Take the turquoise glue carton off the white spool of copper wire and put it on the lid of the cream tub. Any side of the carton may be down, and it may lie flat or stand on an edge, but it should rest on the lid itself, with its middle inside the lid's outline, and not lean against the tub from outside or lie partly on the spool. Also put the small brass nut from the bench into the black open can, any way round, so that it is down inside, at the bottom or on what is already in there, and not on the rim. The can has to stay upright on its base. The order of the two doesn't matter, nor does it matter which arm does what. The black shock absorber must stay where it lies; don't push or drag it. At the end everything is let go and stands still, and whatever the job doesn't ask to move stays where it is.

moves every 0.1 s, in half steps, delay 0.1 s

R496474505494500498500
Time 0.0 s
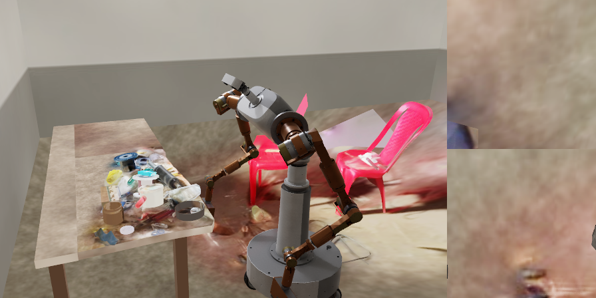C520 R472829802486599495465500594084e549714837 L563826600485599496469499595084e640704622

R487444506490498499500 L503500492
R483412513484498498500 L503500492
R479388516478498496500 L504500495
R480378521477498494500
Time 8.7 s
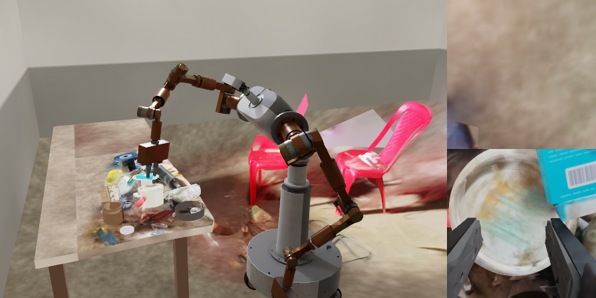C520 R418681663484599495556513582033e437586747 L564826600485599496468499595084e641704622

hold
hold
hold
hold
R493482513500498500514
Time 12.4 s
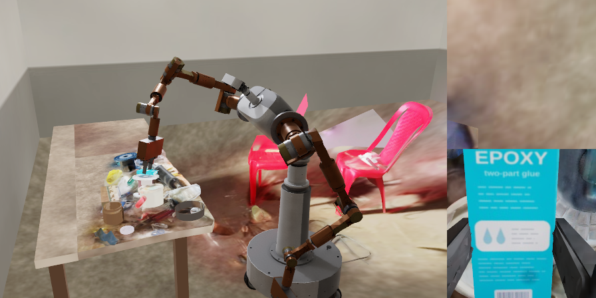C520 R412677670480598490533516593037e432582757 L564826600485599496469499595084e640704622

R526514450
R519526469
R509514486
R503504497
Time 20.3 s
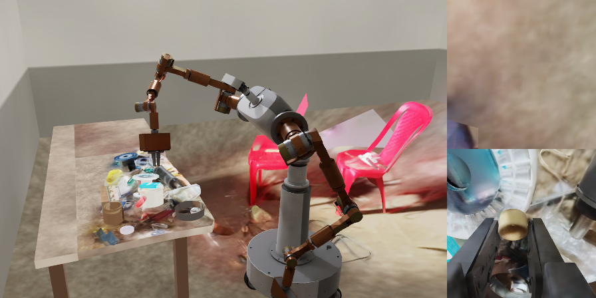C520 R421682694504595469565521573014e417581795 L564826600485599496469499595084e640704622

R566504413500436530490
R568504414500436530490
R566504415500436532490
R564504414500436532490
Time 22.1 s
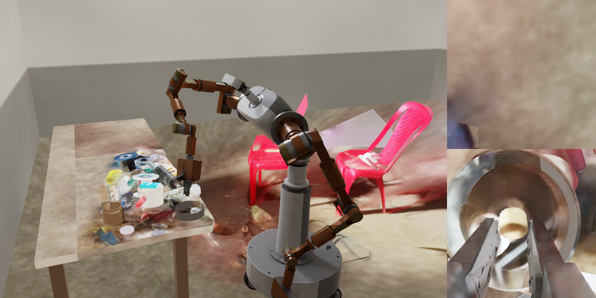C520 R459695642490593464450527582014e439595741 L564826600485599496469499595084e641704622

R499546491
R501554490
R502544494e493548491
R501534498e488544498
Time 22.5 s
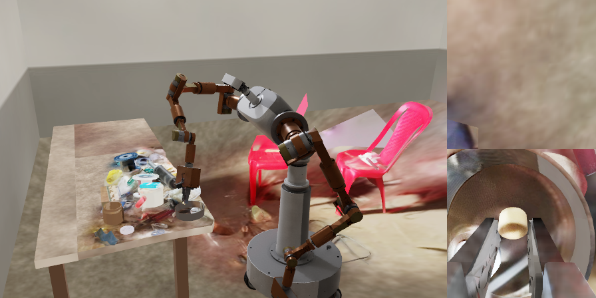C520 R459704640489593464450527582014e439601739 L564826600485599496469499595084e641704622

R500520500
R502506501
hold
hold
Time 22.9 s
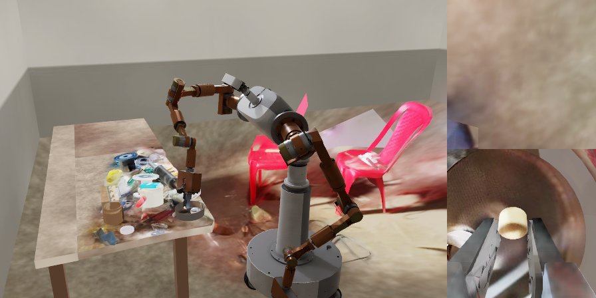C520 R460709641490593464450527582014e438607738 L564826600485599496469499595084e641704622

R500500500500500500516
R500500500500500500516
R500500500500500500505
hold
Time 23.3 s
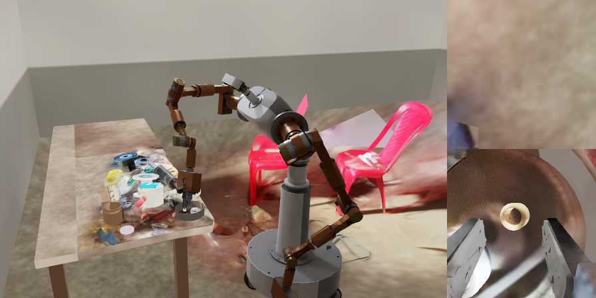C520 R460709641490593464450527582029e438606738 L564826600485599496469499595084e641704622

hold
hold
R500480500
R501460503
R501434504
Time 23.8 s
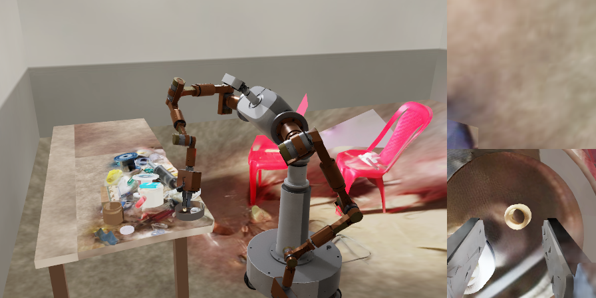C520 R460704641490593464450527582029e438603739 L564826600485599496469499595084e641704622

R501416509
R503410516500500500520e490458528
R505410521500500500520e487460530
R504430518500500500515
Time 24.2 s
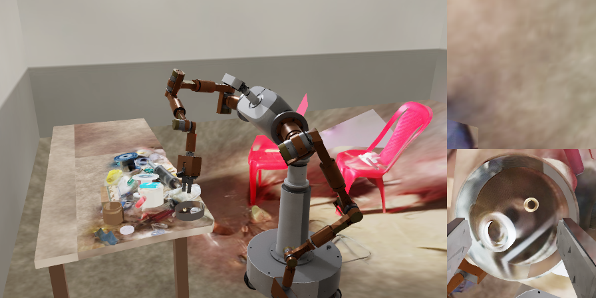C520 R460686644490593464450526582049e437595744 L564826600485599496469499595084e641704622

R502450513500500500511
R502474507
R499494502
hold
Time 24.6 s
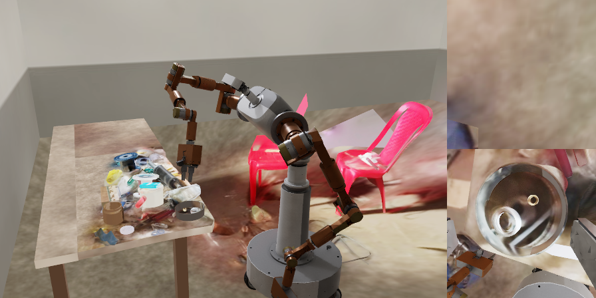C520 R461678645490593463450527582060e436589747 L564826600485599496469499595084e641704622

hold
hold
hold
hold
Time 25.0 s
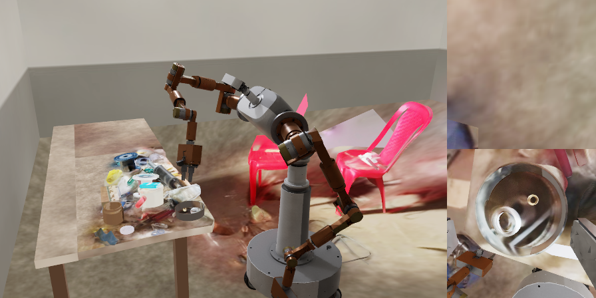C520 R461678645490593463450527582060e436589747 L564826600485599496469499595084e641704622

hold
hold
hold
hold
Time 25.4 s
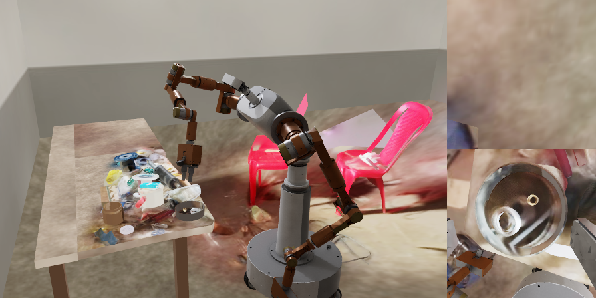C520 R461678645490593463450527582060e436589747 L564826600485599496469499595084e641704622

hold
hold
hold
hold
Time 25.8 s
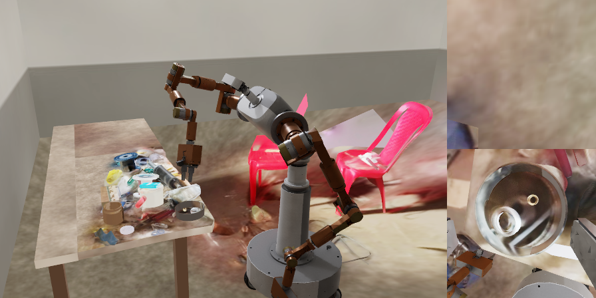C520 R461678645490593463450527582060e436589747 L564826600485599496469499595084e641704622

done
